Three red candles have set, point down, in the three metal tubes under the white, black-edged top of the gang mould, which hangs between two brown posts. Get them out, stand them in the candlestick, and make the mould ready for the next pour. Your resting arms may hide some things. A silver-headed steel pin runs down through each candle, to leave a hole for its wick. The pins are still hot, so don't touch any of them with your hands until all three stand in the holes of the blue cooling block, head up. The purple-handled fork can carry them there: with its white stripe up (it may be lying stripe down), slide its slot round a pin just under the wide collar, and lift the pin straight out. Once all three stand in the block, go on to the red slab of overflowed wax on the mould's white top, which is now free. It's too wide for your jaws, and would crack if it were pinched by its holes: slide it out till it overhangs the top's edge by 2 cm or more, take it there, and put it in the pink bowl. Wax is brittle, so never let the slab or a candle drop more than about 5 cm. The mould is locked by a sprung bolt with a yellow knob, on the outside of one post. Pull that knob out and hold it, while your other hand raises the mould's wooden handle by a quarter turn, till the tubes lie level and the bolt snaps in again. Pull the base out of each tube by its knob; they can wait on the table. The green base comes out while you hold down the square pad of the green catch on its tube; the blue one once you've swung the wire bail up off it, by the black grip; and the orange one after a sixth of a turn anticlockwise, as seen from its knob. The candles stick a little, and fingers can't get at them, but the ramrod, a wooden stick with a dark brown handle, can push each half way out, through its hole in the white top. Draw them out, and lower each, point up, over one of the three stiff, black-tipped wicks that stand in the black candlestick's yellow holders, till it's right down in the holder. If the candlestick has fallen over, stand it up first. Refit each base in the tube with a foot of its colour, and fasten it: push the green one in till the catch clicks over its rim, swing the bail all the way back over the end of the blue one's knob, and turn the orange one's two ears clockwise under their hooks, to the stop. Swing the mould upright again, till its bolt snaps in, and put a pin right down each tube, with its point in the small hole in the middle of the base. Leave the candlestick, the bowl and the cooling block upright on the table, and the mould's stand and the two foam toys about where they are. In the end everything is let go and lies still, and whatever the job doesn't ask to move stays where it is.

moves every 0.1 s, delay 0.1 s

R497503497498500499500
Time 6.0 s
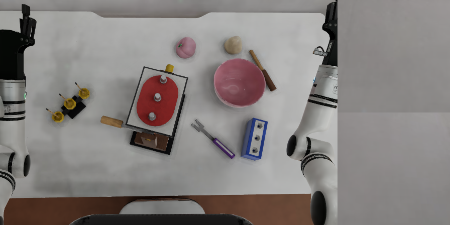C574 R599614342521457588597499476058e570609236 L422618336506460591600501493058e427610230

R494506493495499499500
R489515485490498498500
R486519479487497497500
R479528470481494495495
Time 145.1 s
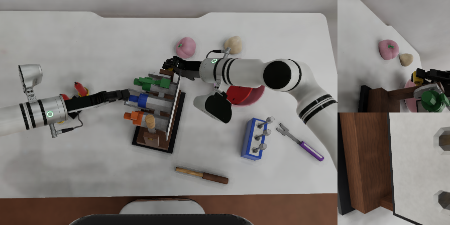C574 R503669327438569537431429517020e578598251 L476659303586537536543410489024e408602227

L502505500498498495500
L501503500
L499502500
L499502500
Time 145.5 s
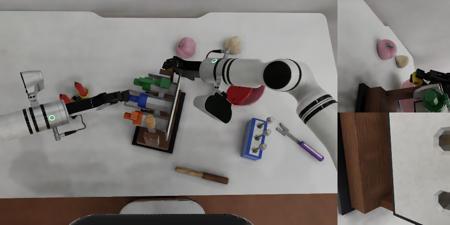C574 R503669327438569537431429517020e578598251 L477660303587532537537408491024e411604230

L499502500
L499502500
L499502500
hold
L491498496
L482495493
L482485490499501502500
L489475489498502504500
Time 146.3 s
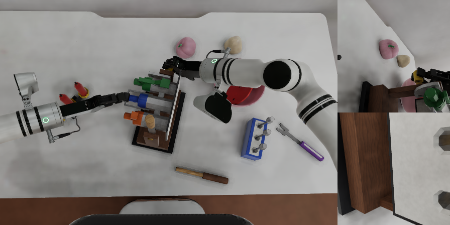C574 R503669327438569537431429517020e578598251 L473659301587533537538408492024e408602227

L501461485497505508505
L509452482495507512505
L517447477495511516507
L519448474493513519505
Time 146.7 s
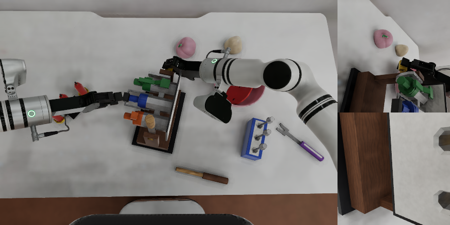C574 R503669327438569537431429517020e578598251 L475644295584546527548412499028e396592223

L522453471492514521507
L524458470492516523505
L520475475494514518505
L514488484497511513500e515474538
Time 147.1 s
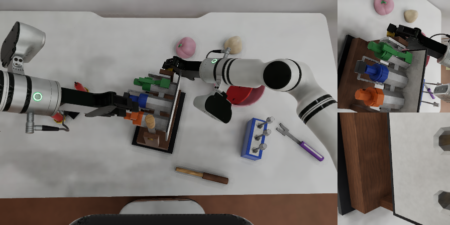C574 R503669327438569537431429517020e578598251 L483628285573568507568426504035e388571237

L506498490498505507500
L504498496500502502500
L500500498
hold
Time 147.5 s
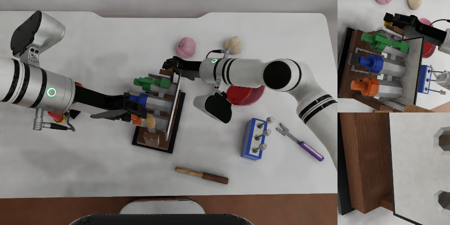C574 R503669327438569537431429517020e578597251 L487625281565576500576435499037e391565247

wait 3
R500501502 L504504499
R501501506 L508509499
R501501508 L512514499
R503501508 L515516499
